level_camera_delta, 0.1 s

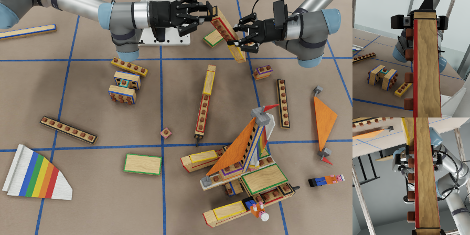R 118 487 562, 100 -9 -1, -1 -25 97, 31. L 218 603 586, -94 34 8, -1 -25 97, 44. Camera 816, 4 91 41, 100 -5 0

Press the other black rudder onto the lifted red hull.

R504505502500500501469 L499499500500500500460
